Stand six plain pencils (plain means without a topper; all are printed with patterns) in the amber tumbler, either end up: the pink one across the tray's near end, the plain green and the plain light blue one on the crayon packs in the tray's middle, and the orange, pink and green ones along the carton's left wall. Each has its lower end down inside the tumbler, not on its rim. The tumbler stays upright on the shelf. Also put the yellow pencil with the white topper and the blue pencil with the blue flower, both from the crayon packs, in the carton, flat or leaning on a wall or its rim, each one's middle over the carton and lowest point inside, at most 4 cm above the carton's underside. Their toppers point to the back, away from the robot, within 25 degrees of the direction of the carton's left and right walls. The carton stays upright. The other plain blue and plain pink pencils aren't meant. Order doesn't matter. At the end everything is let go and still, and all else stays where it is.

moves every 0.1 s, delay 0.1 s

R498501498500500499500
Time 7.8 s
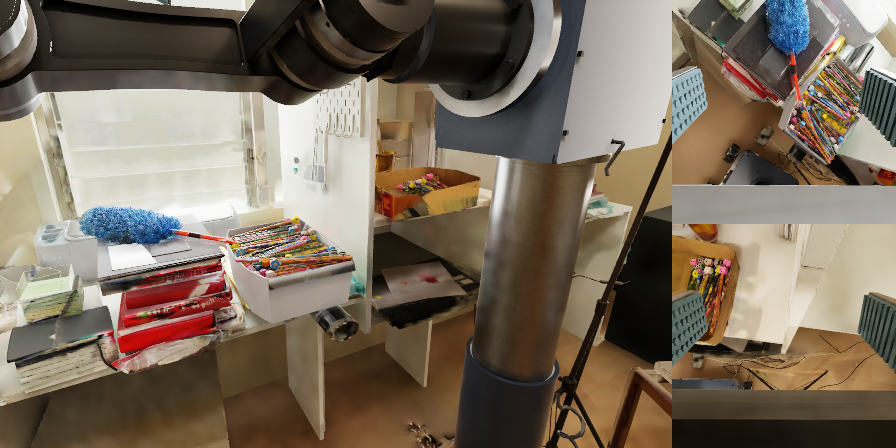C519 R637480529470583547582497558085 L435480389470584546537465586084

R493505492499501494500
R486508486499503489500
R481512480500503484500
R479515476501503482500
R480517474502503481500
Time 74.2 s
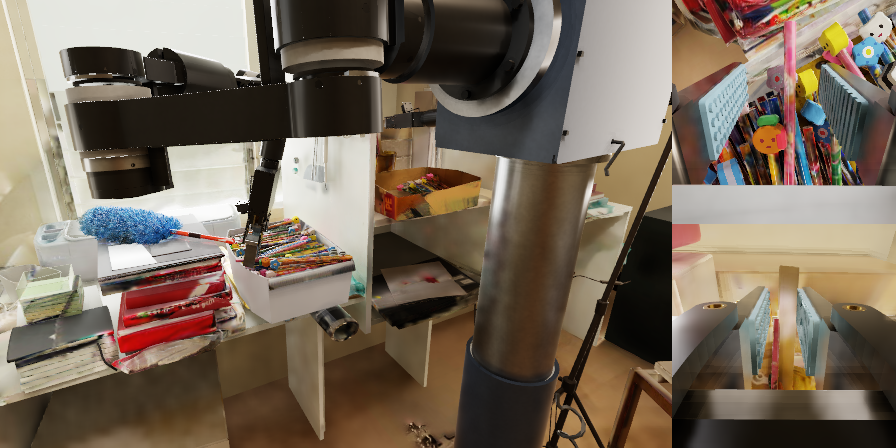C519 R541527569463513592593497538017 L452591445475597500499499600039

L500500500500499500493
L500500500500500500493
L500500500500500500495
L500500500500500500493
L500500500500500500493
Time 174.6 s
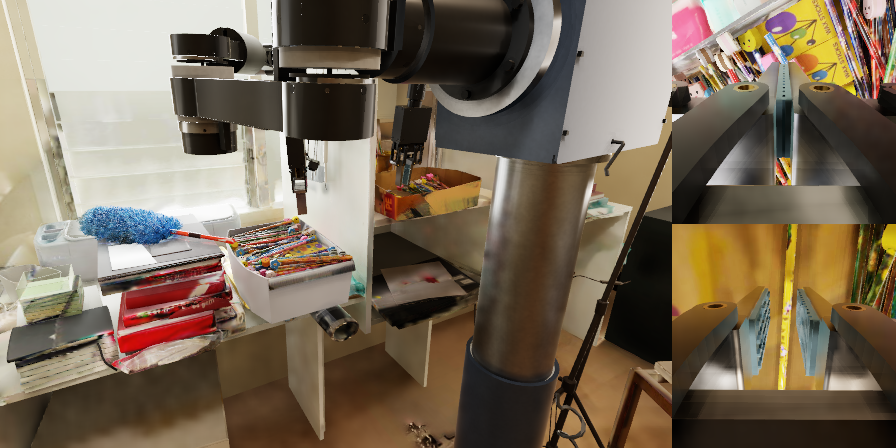C519 R547565520493599512588500547017 L479574481505600504496504400000

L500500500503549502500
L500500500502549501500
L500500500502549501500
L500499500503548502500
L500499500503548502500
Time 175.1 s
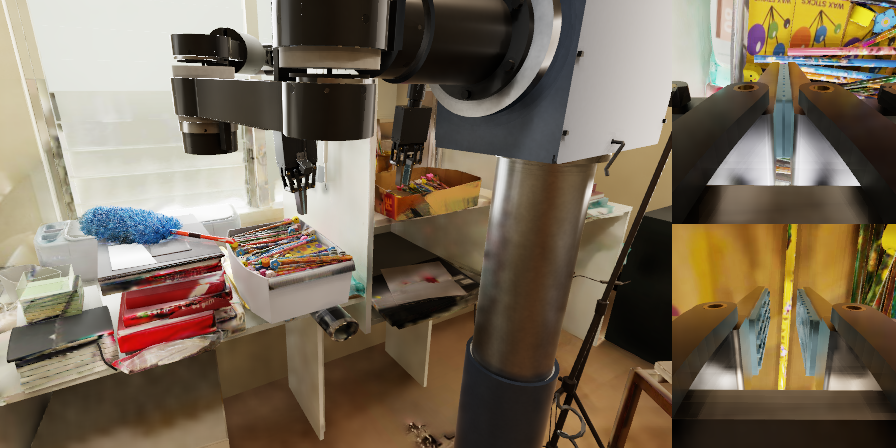C519 R547565520493599512588500547017 L479574481505600504411506455000

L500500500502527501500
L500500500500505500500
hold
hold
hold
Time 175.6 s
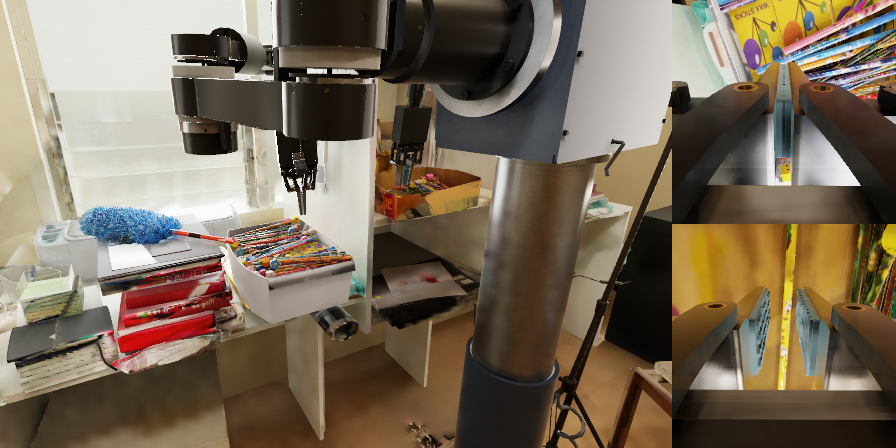C519 R547565520493599512588500547017 L479574481505600504403506477000

hold
L500500500499476499514
L500500500498453498513
L500500500497448498511
L500500500497447498500
L500500500497447499500
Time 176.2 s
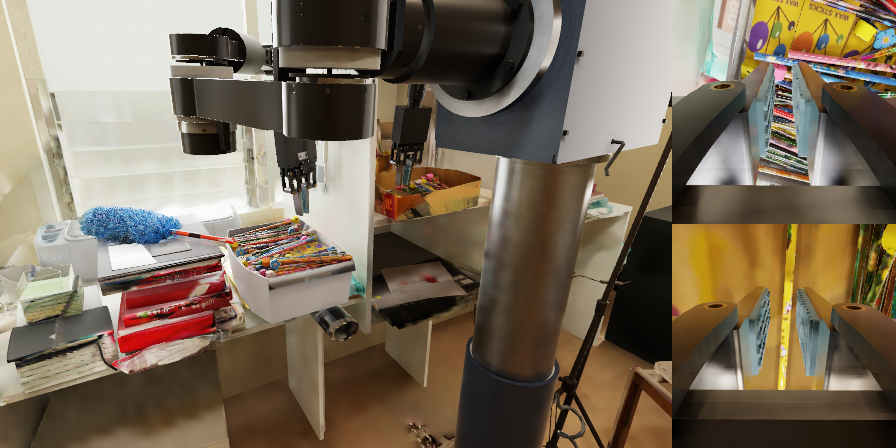C519 R547565520493599512588500547017 L479574481506600504447506415011

L500500501497447499500
L500500500497448498500
L500500500497448498500
L500505500498468499500
L500508501500488499500
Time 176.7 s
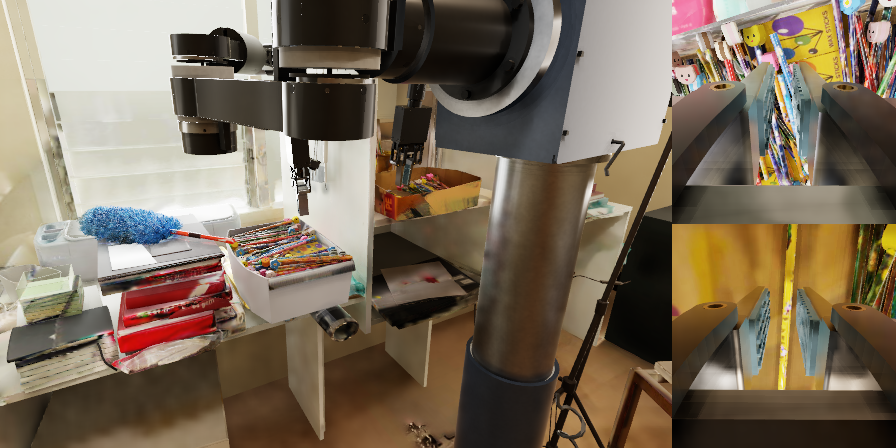C519 R547565520493599512588500547017 L479575481506600504530502404011

L501508500500494500500
L500508500500495500500
L500508500500495500500
L500507500500495500500
L500506501499496500500
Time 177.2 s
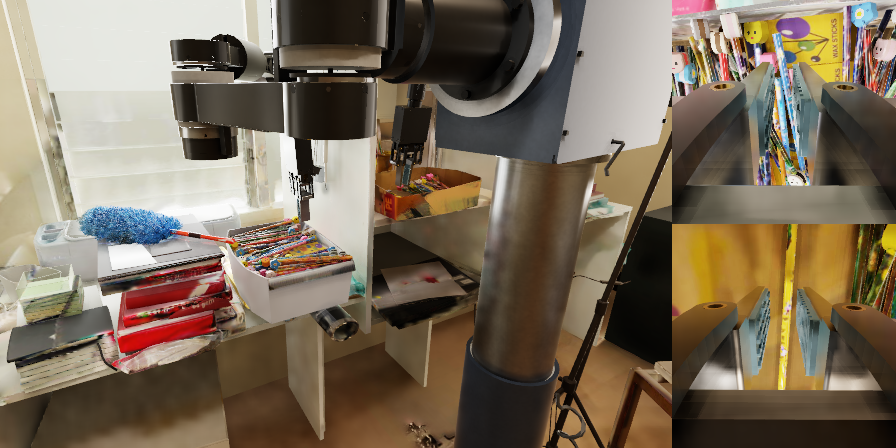C519 R547565520493599512588500547017 L479579481506600505542502409011

L501505501499496500500
L501505500500496500500
L500505500500497500500
L500504500500497500500
L501504500
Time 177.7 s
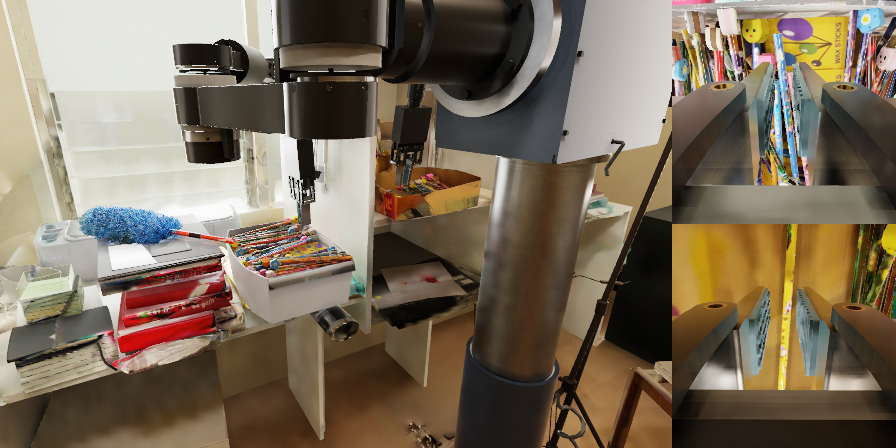C519 R547565520493599512588500547017 L480581481506600504548501412011

L500504500500498500500
L500503500
L500502500500498500500
L500502500
L500503500500498500500
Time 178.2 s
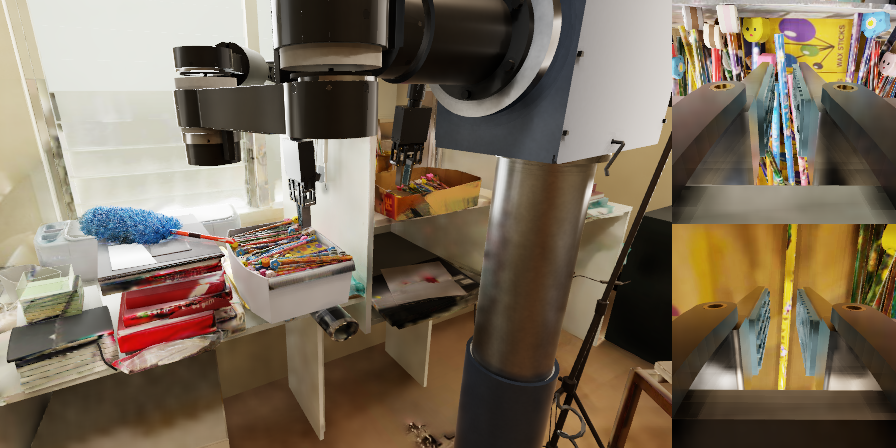C519 R547565520493599512588500547017 L480583481505600504551501414011

L500503500
L500502500500498500500
L500502501
L500503500500498500500
L500503500
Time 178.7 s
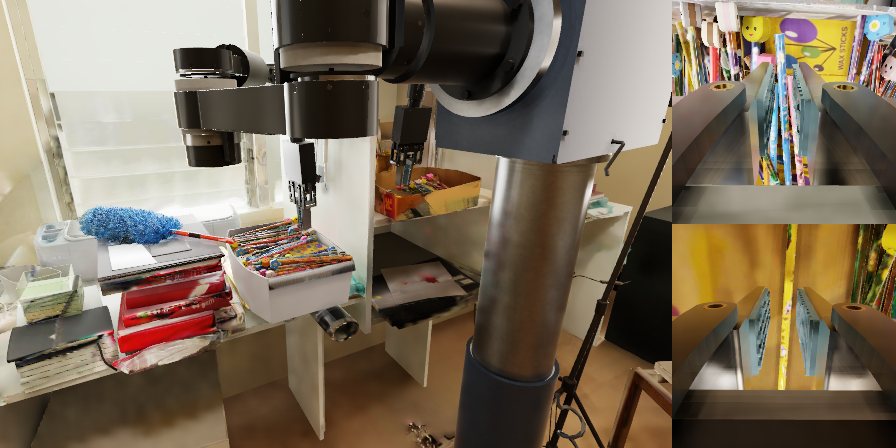C519 R547565520493599512588500547017 L480584481505600504554501416011

L500502500500498500500
L500502500
L500503500500498500500
hold
hold
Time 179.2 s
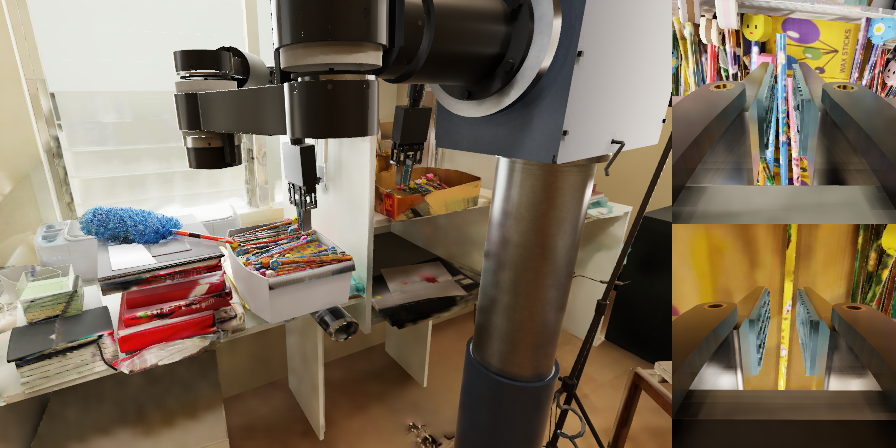C519 R547565520493599512588500547017 L480585481505600504556501417011

hold
hold
L504502503501500497500
L507505506503500495500
L505504504502499497500
L504503504502499497500
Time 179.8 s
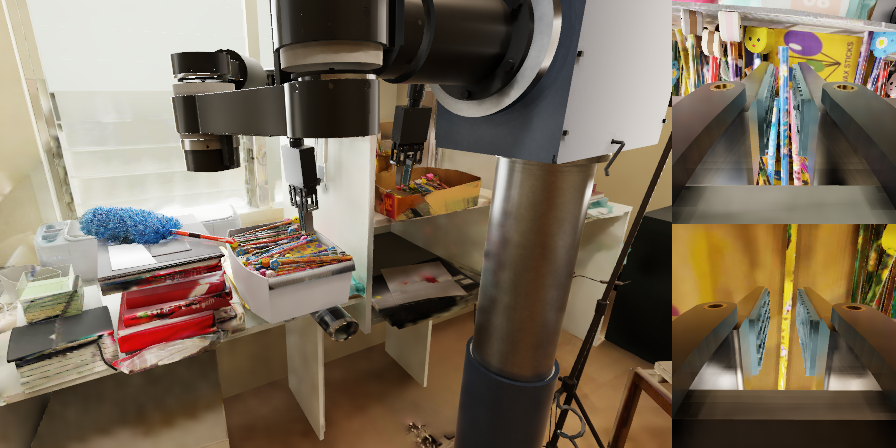C519 R547565520493599512588500547017 L481587483509599507557501418011

L506504505502500496500
L506505504502500496500
L506504504502499497500
L504503504502499497500
L504503503501500497500
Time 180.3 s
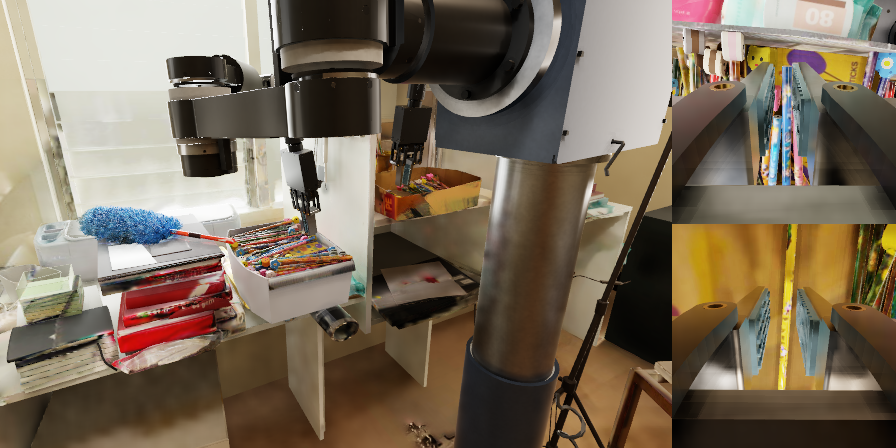C519 R547565520493599512588500547017 L484589485515598511558500418011

L504503503501500498500
L503502502
L501503501
L500504500
L500504500
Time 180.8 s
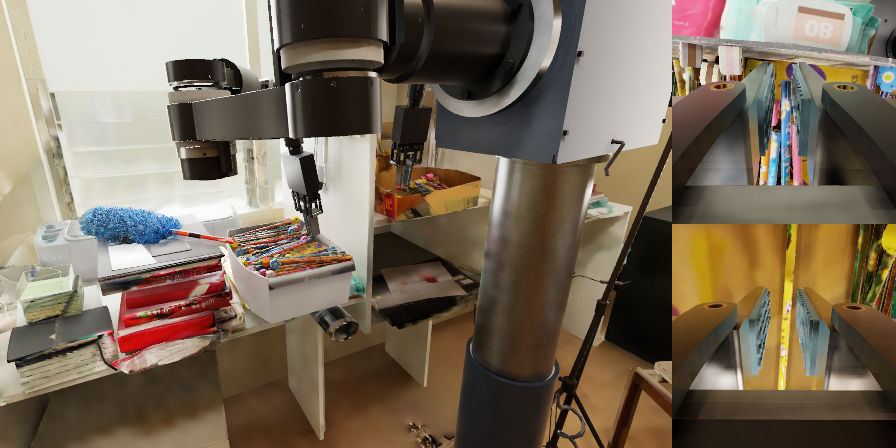C519 R547565520493599512588500547017 L485590486517598512558500418011

L500504500
L500503500
L500503500
L500502500
L500502500
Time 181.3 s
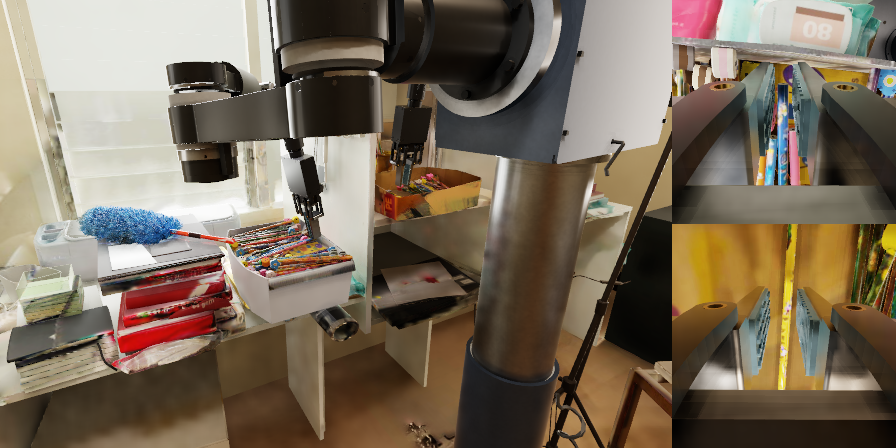C519 R547565520493599512588500547017 L486592486517598512558500418011

L500502500
L500503500
L500503500
L500502500
hold
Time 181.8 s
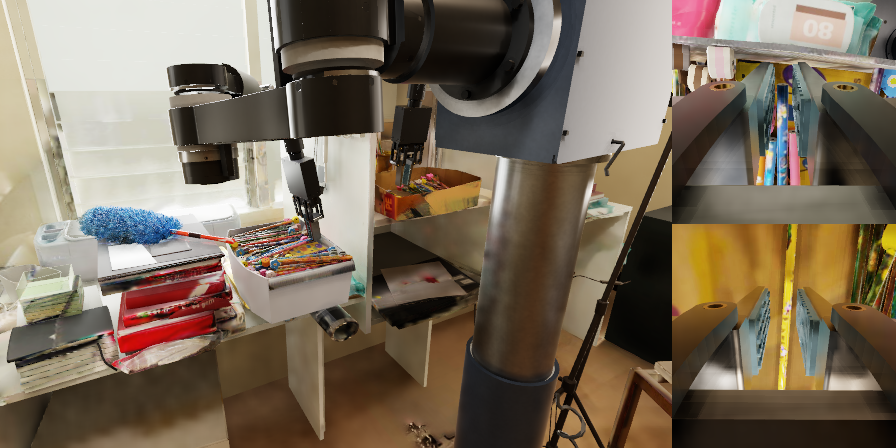C519 R547565520493599512588500547017 L486593486517598512558500418011

L499501500
L499502499
L499502499
L499502499
L499502500
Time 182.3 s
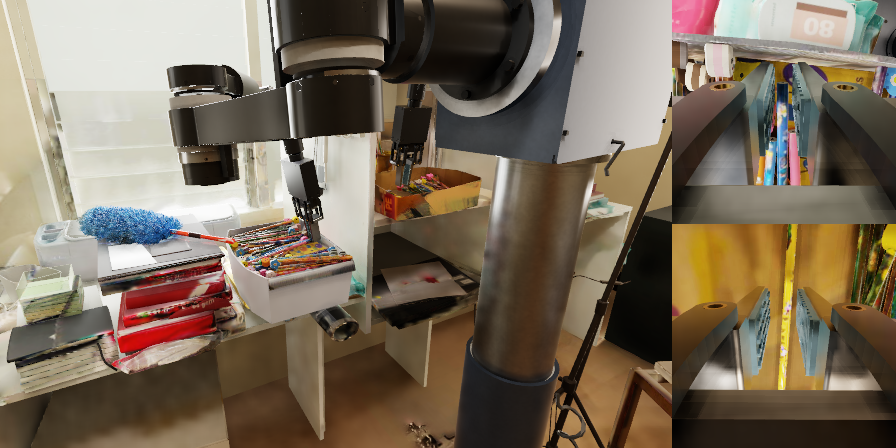C519 R547565520493599512588500547017 L485594486517598512558500419011

L499501500500500500495
L500501500500500500495
L500500500500500500495
L500500500500500500495
L500500500500500500495
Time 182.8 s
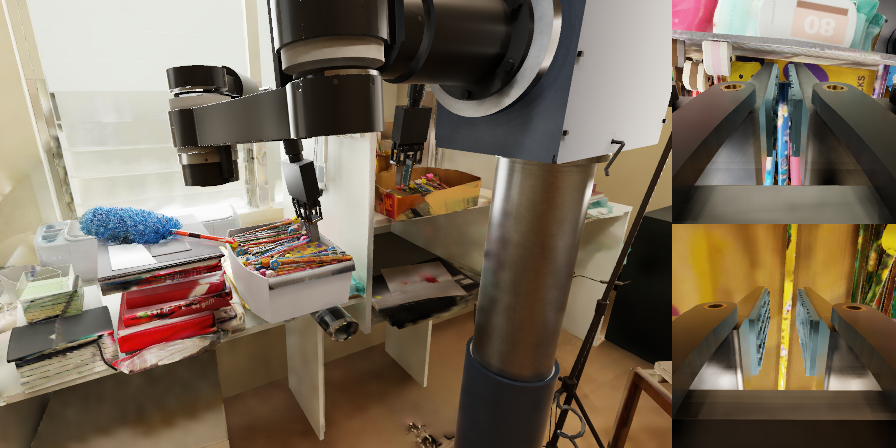C519 R547565520493599512588500547017 L485594486517598512558500418006

L500500500500500500495
L500500500500500500505
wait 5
L499496500
L499493500
L500491500
L500490499
L500489500501497499500
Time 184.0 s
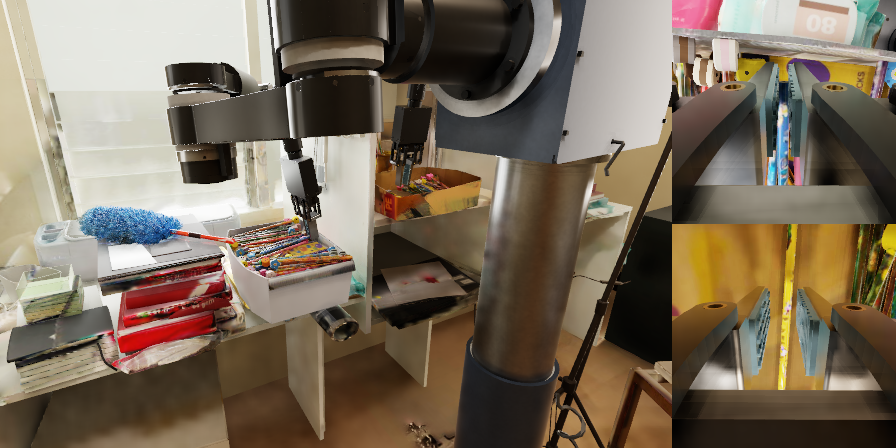C519 R547565520493599512588500547017 L485591486517598512558500418005

L499488500501494499500
L498487500501494499500
L499487500501495499500
L497487499501496499500
L496487498501497499500
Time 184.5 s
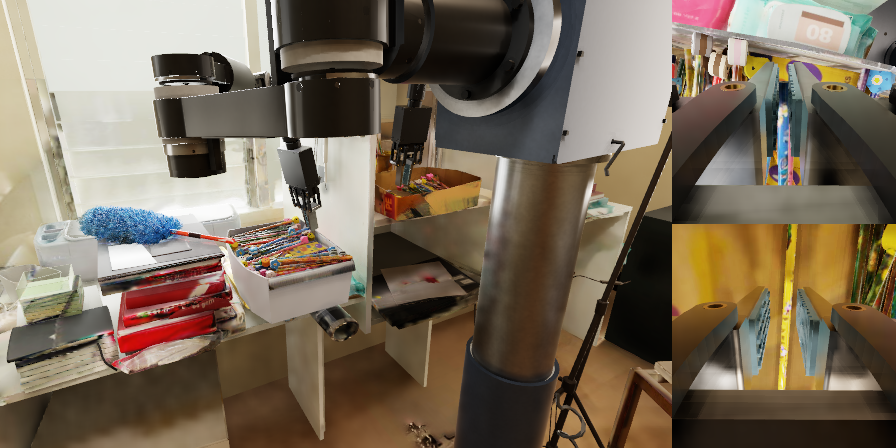C519 R547565520493599512588500547017 L484585485517597515565500424005

L494488497
L494489497
L493490497
L492490496
L495494498
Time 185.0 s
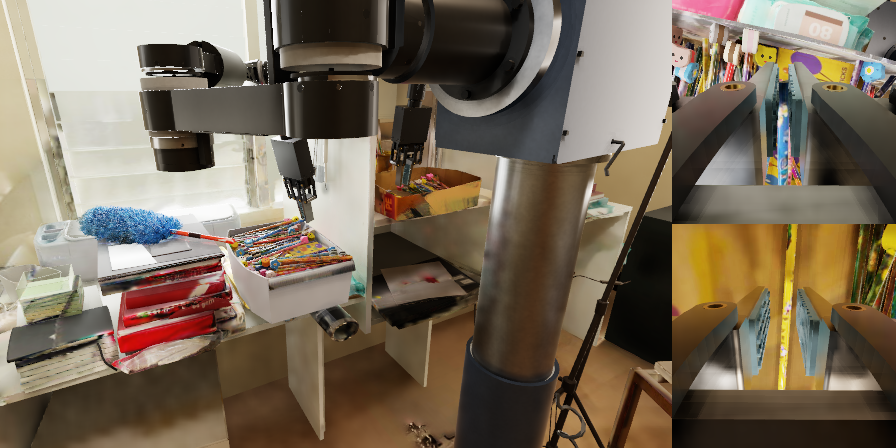C519 R547565520493599512588500547017 L481579484518597516567500425005

hold
hold
hold
L500500500505523503500
L500500500509546507500
L500500500510551509500
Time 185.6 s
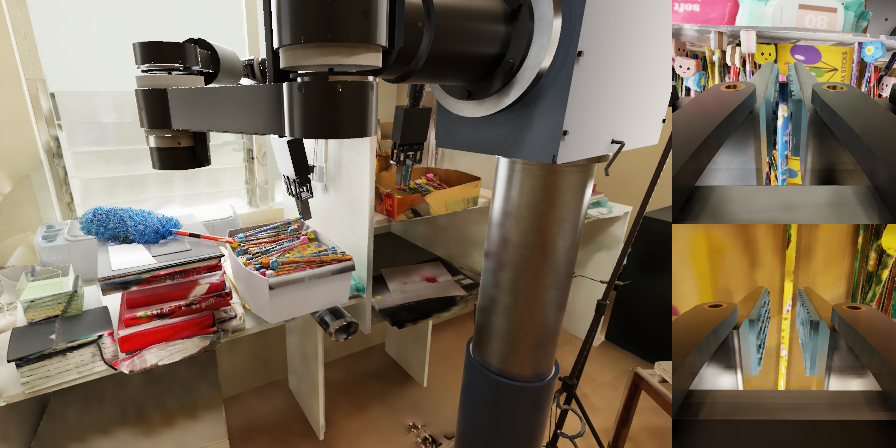C519 R547565520493599512588500547017 L480578484518597516545507411005

L500500500510551509500
L500500500510551508500
L500500500510551508500
L500500500509551509500
L500500500509551509500
